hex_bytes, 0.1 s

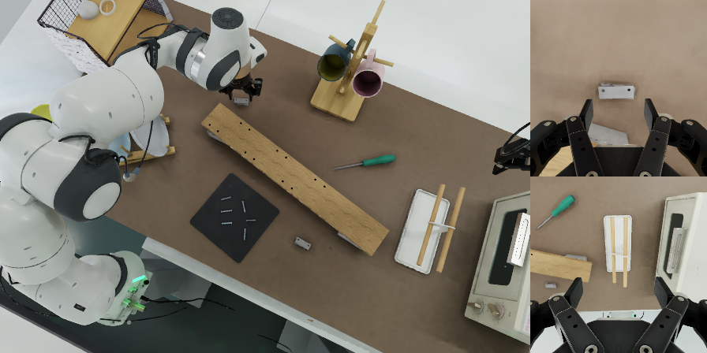R 490 598 148, 2 100 -7, 91 -5 -41, 88. L -75 932 503, 2 100 -2, 100 -2 -10, 62. Camera 979, 0 97 25, 100 0 0

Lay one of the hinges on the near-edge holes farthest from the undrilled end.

8008008008008008000007FD8028297FA7F57F74C2
